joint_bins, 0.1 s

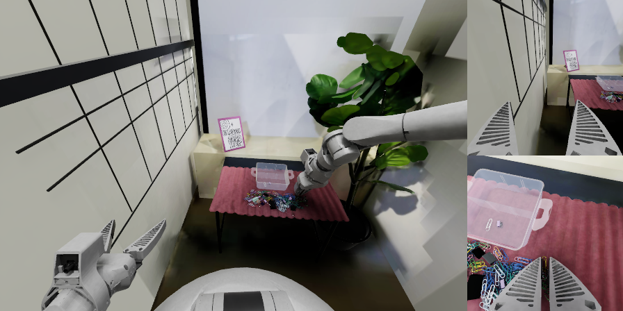R joints 51 -52 -130 -92 127 -31 -28, 602 -270 17, 37 5 -93, 13 -99 0, 12. L joints 127 -2 -9 -164 -6 16 -6, 343 262 190, 95 0 -33, -1 -100 -2, 119. Base. Camera 39 24 609, 82 -2 -57, -3 -100 -1

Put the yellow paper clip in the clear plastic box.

128 128 128 128 128 128 128 7 128 128 128 128 128 128 128 252 128 128 128
